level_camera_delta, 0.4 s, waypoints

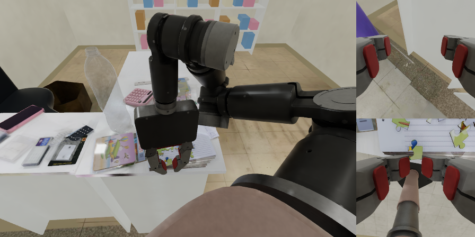R -27 509 283, 0 100 0, 98 0 19, 20. L -716 757 87, -50 68 54, 74 2 67, 105. Base. Head -44 45. Camera 532, 0 70 71, 100 0 0

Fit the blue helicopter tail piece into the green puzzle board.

R517475546484503497499 L500500500500500500501 B500500500 E501500
